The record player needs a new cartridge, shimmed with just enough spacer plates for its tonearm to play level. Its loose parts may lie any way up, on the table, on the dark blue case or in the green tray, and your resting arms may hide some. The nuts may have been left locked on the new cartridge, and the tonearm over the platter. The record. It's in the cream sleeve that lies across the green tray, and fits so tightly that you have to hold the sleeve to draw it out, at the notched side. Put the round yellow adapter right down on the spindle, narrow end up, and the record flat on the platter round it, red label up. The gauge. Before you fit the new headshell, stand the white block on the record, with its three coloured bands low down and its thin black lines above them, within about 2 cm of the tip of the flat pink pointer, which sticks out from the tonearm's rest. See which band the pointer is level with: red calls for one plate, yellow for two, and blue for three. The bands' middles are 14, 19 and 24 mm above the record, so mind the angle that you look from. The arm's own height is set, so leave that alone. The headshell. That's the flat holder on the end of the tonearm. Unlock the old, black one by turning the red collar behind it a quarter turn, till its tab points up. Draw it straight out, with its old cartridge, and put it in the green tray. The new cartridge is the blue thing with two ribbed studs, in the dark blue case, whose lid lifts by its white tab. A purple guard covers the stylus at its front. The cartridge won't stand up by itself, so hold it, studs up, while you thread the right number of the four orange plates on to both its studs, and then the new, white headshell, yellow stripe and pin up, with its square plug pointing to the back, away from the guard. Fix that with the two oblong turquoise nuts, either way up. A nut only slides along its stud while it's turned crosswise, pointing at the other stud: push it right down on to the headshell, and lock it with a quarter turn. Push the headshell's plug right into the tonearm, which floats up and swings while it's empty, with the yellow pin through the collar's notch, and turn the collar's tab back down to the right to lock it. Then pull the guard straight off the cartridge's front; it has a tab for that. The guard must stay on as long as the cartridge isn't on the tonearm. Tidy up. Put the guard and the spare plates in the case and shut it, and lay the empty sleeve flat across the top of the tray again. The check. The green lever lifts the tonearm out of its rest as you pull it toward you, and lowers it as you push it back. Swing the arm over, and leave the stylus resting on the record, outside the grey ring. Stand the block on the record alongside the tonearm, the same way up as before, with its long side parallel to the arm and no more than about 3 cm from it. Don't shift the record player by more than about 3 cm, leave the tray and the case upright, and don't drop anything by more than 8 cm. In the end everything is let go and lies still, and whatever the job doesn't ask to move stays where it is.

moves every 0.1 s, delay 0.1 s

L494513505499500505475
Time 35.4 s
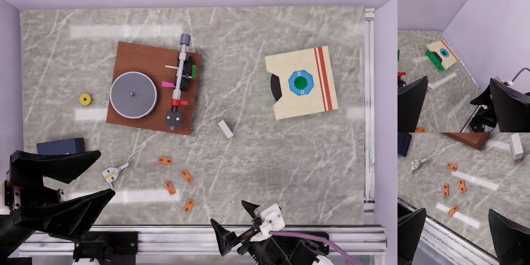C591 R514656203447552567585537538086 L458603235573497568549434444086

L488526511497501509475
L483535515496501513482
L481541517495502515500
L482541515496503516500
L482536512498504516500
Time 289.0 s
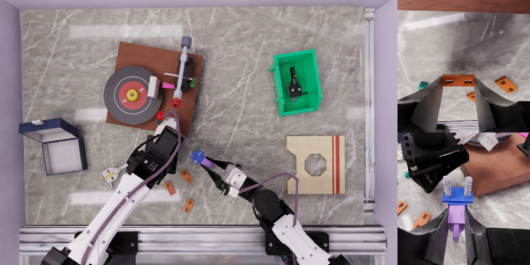C591 R500689229414513550551502586020 L469706227500599511599501484042

L503489505503500498490
L501495502
hold
L499503499
L499504499
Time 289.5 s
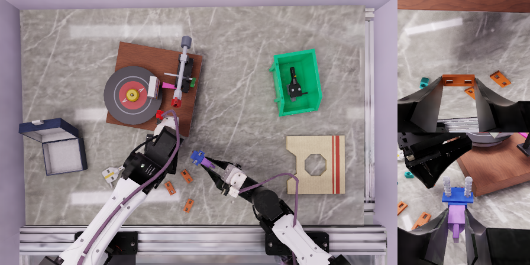C591 R500689229414513550551502586020 L470702228502599514599500484042

L499503500
L499503500
L499503500
L499503500
L499503500
L499503500
L499503500
L504492501502494497490
L508482502504488493490
L513471503504481490490
L517461505504477488490
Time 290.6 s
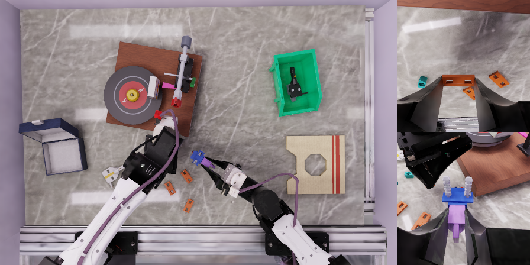C591 R500689229414513550550502586020 L470701228503599515600499492042

L521455505503474487490
L522454505501473487490
L521460501498472489490
L520465498496472490490
L520468497494472491490
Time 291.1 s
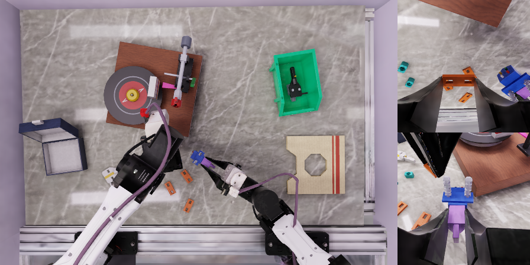C591 R500689229414513550551502586020 L476689232509598519597488519042

L521471496493472491490
L521474496491472492490
L520479496490472493490
L520483495488472495490
L519483494488472496490
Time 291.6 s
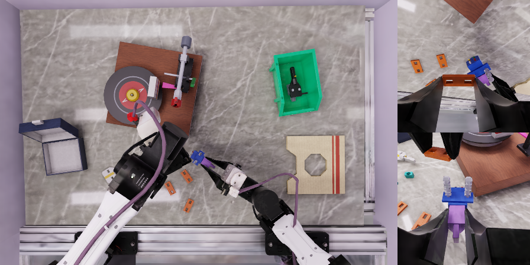C591 R500689229414513550551502586020 L483679233512598519584480550042

L519482494487472497490
L518483494487472498490
L516490494486473501490
L514498493485474503490
L509503491487481503490
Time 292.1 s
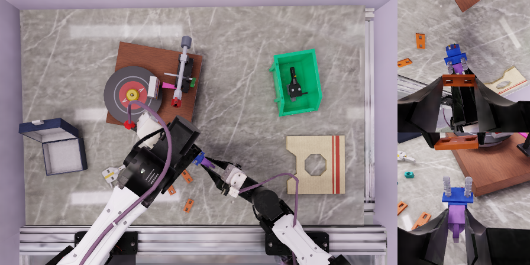C591 R500689229414513550551502586020 L492672236510599512561484578042

L504507489488487504490
L500507489490492504490
L501506491492495504490
L502508492493497504490
L501510491492499504490
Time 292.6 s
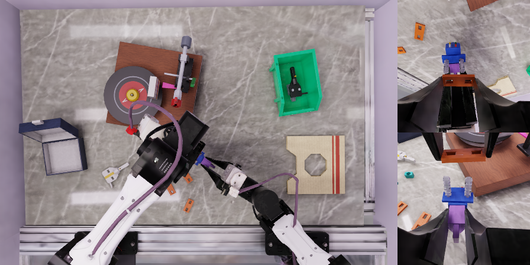C591 R500689229414513550551502586020 L493675235504600503552495585042

L501509492493499504490
L500505493495499503490
L500502493496500502490
L500499492497500501490
L500498493
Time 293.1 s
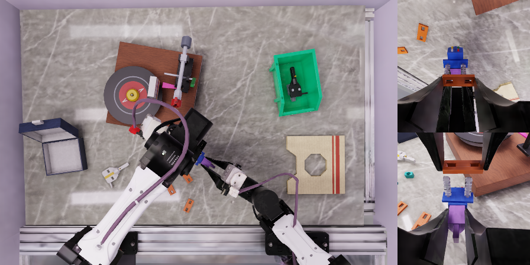C591 R500689229414513550551502586020 L493678235502600500551499586042

L501499493
L501499493
L501499494
L501500496
L500501498
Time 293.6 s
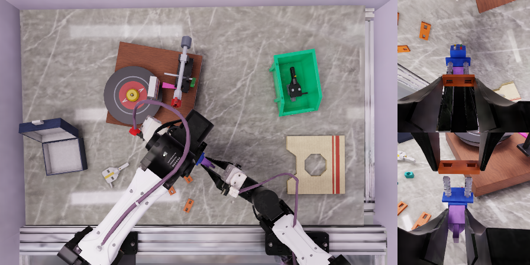C591 R500689229414513550551502586020 L493677234501600498551501586042

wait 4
L500501500
L500502500
L501503499
L501504499
L502505499
L502506499
L502507499
L502507499
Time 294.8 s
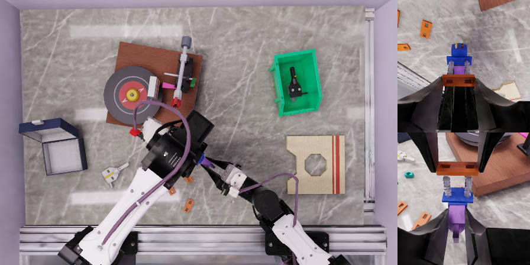C591 R500689229414513550551502586020 L493678233501600498551502586042

L501507499
L501507499
L501508498
L501507498
L502506499
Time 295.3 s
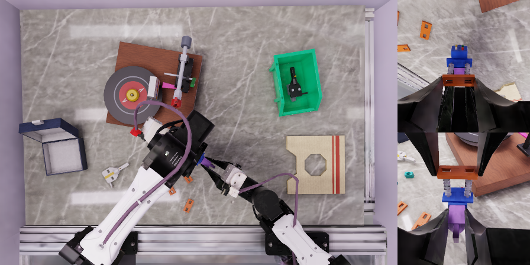C591 R500689229414513550551502586020 L493679233501600497551502586042

L502505499
L502504499
L501504499
L501503499
L501503499
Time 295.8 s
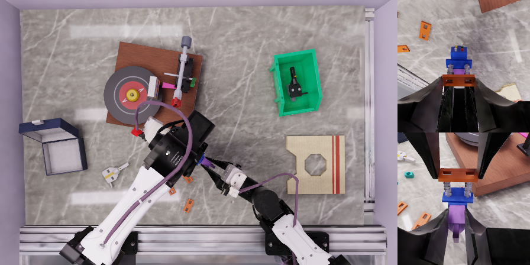C591 R500689229414513550550502586020 L494680233501600497551502586042

L501503499
L500503499
hold
hold
L500497501
L499497500
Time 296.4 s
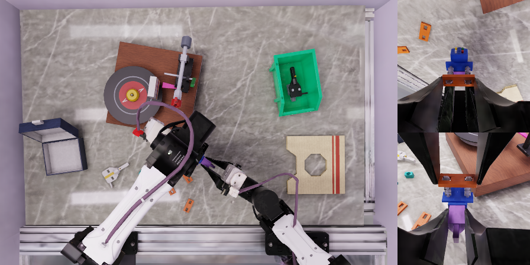C591 R500689229414513550551502586020 L494681233501600497551503586042

L499497500
L499497500
L499496500
L499496500
L500499500
L500502500
L500504500
L501506500
L501506500
L501506500
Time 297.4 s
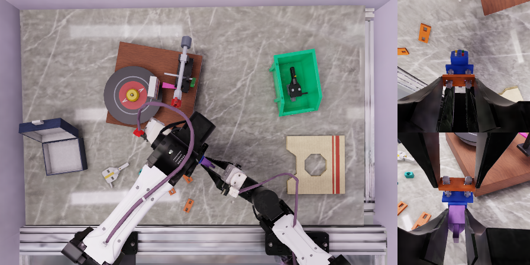C591 R500689229414513550551502586020 L494683232501600496551503586042

L501506500
L502505500
L502506500
L502506500
L501504500
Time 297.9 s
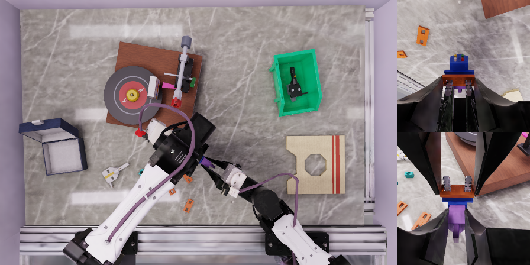C591 R500689229414513550550502586020 L494686232501600496551503586042

hold
hold
L501498501
L500498501
hold
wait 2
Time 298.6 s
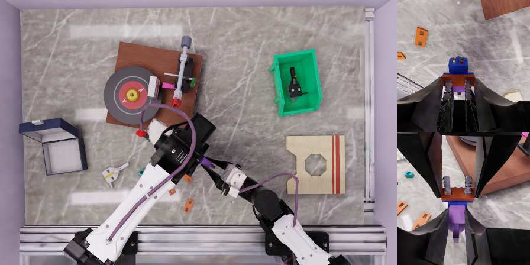C591 R500689228414513550550502586020 L494687232501600497551502586042

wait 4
L500502500
L501504500
L501504500
L501503500
L500502500
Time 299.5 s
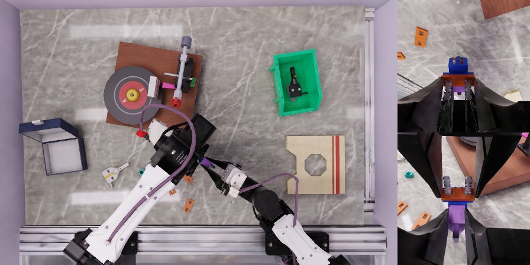C591 R500689229414513550550502586020 L495687232501600497551502586042

L500502500
L500502500
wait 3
L500501500500500500514
L500501500500500500510
L500501500500500500510
hold
hold
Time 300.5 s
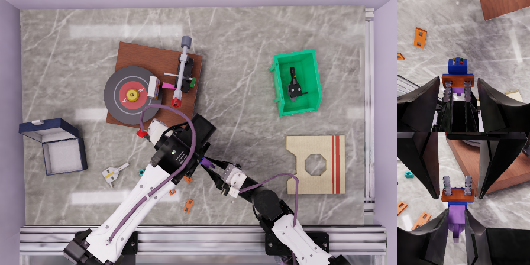C591 R500689229414513550550502586020 L495688232501600498551502586052

hold
L499495500
L498490500
L498485500
L497480501
L498476503
L496477502
L495478501
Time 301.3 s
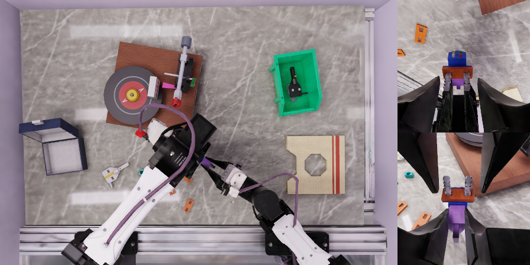C591 R500689229414513550550502586020 L495683233502600498551500586052

L493481501
L494479501500500499500
L494478501502500497500
L491474496506503497500
L488464492509505496500
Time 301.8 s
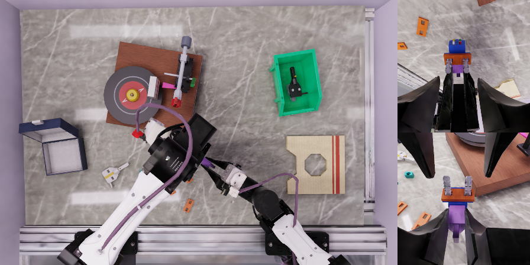C591 R500689229414513550550502586020 L495677232503600500551498586052

L481473482513511498500
L475488477515515501500
L474511473515518506492
L479522477515519507492
L489522489514516506494
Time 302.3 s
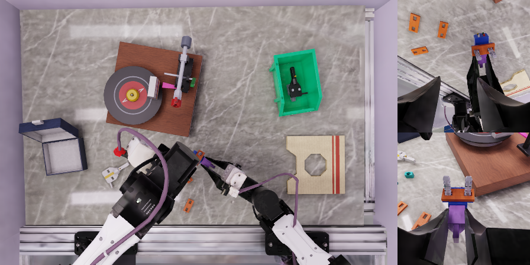C591 R500689229414513550550502586020 L484671220502599513563488577045

L489523492513515506500
L488523492514516507500
L488521491512514507500
L486522489511514508500
L487524491511514508500
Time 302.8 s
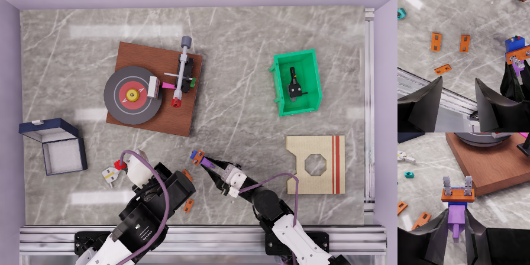C591 R500689229414513550550502586020 L478680212497597523575487565045

L486527490510513509500
L488532492507512510500
L493532497506510508500
L495532501505508507500
L496530501504507507500
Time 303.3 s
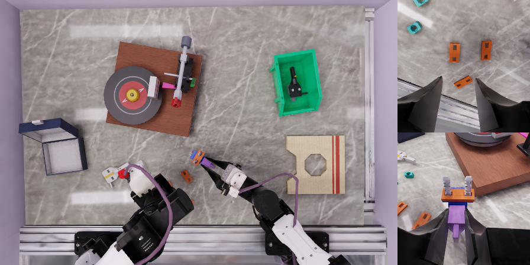C591 R500689229414513550550502586020 L472692205490595530584492553045

L499519504504506505500
L502516506502504504500
L501517506500503505500
L500519505499503506500
L498521503498503507500
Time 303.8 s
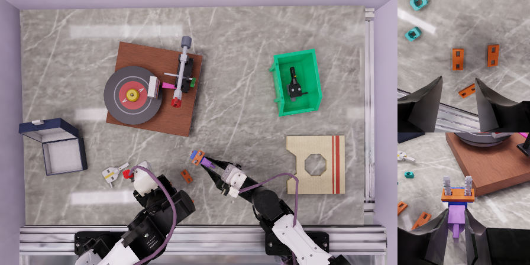C591 R500689229414513550550502586020 L472697205490594533586492551045

L498519503498503506500
L498518503498502506500
L498517503498502506500
L498518502497502506500
L497515502498502505500
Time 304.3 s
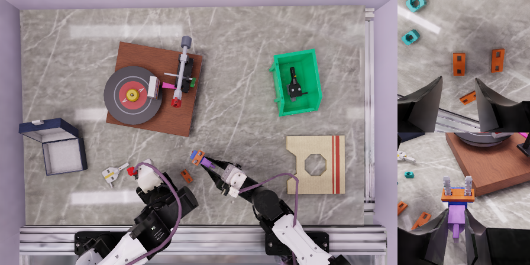C591 R500689229414513550550502586020 L472701205486594530586496550045

L497512502498502505500
L497509502499502504500
L497508502499502504500
L497508502499502504500
L497508502499502504500
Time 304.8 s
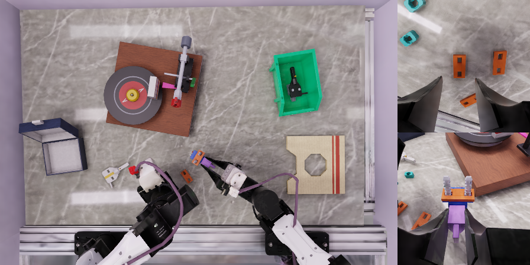C591 R500689229414513550550502586020 L472702205486594530586497550045

L497507502499502504500
L498504502
L499501501
hold
hold
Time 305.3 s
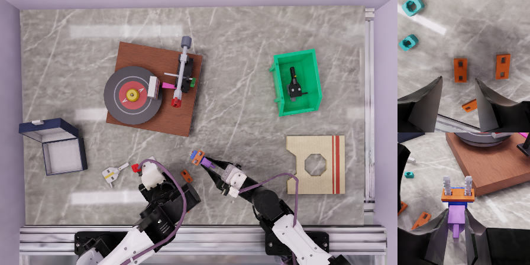C591 R500689229414513550550502586020 L472704205483594529588500548045

hold
L501504501
L501508501
L501509501
L500511500
L500511500
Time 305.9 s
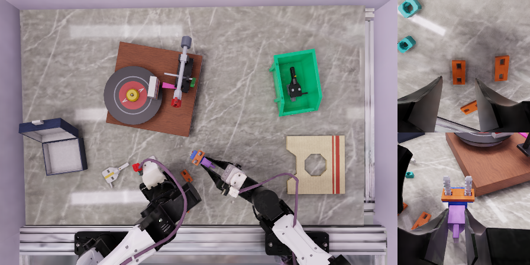C591 R500689229414513550550502586020 L472706206483594530588500548045

L499512499
L499510499
L499510499
L500510500
L499509499
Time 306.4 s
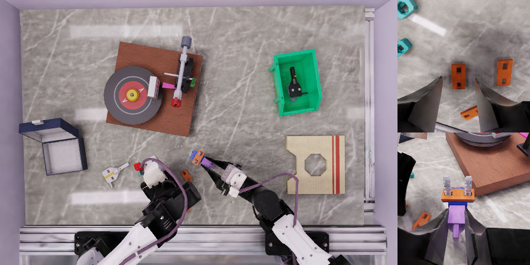C591 R500689229414513550550502586020 L472709206483594530588500548045

L499508499
L499505499
L499503499
L498503498
L498503498
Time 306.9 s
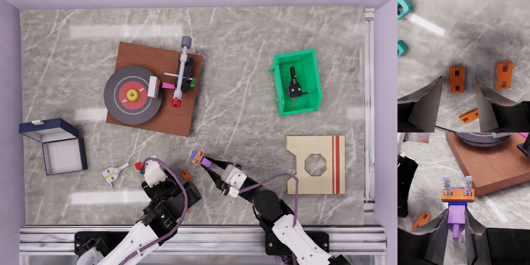C591 R500689229414513550550502586020 L473710206484594530588500548045

L498503498
L499501499
hold
hold
L500500500500499499460
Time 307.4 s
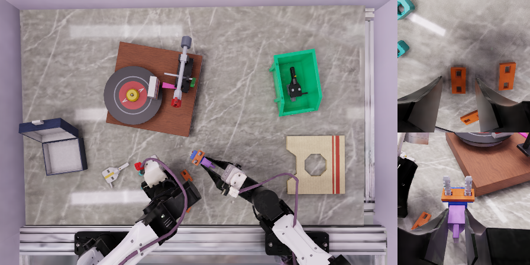C591 R500689229414513550550502586020 L472711206483594530588500548045

L500500500500499499460
L500500500500499499468
L500500500500499499482
L500500500500499499482
L500500499500500499482
L500491499
L500482498
L500474499
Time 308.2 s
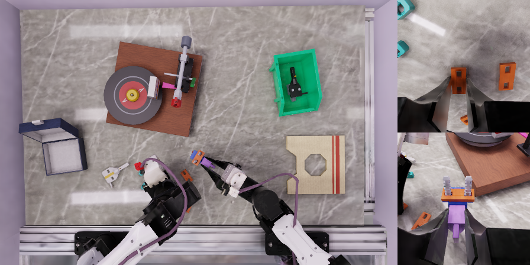C591 R500689229414513550550502586020 L472711206483594530588500548019

L501466500
L504469502
L505476503
L503485501
L503489501
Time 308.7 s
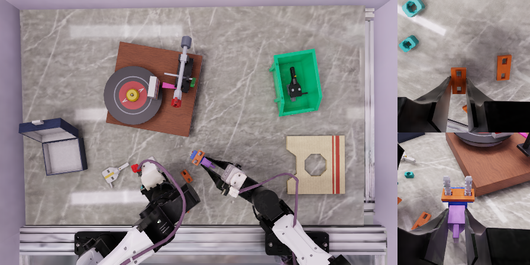C591 R500689229414513550550502586020 L471705205483594530588501548019

L504489502
L505489503
L505489503
L505491502
L503495501
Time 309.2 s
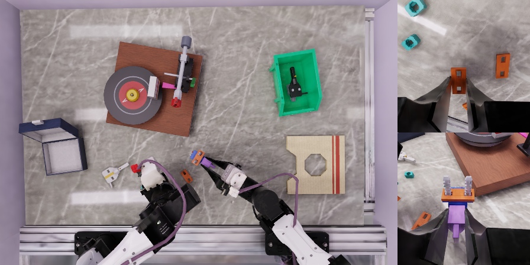C591 R500689229414513550550502586020 L472703206483594530588500548019

hold
hold
hold
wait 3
L506488507500507499490
L512474514500515498490
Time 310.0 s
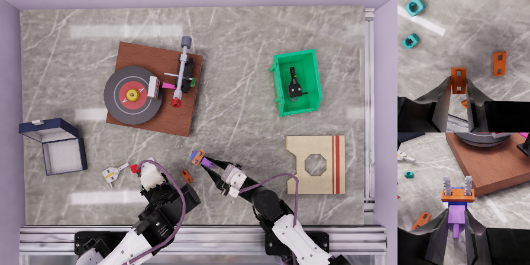C591 R500689229414513550550502586020 L472702206484594530588499548019

L517464521500522497490
L518461523499526497490
L514467520498528499490
L513473517497530500490
L514480516497530501490
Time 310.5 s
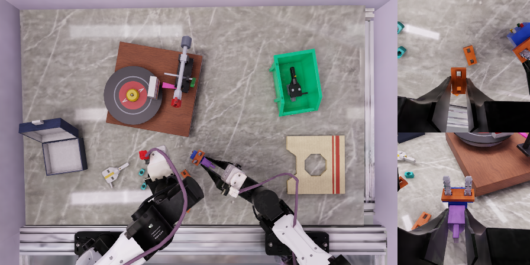C591 R500689229414513550550502586020 L480685215499594535596491525019

L516485517497531501490
L518486518497531500490
L519485519498531500490
L520484520498531499490
L520484520498531499490
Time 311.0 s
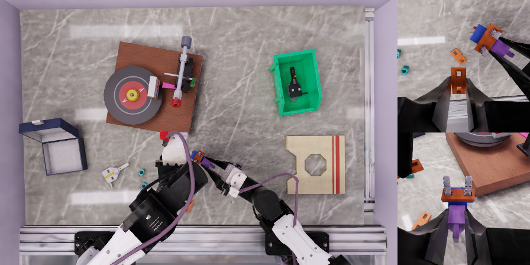C591 R500689229414513550550502586020 L487677223512594532599490493019

L520485520498531498490
L520486520498531498490
L518494517498529498490
L517501514498526499490
L514507511498523499490
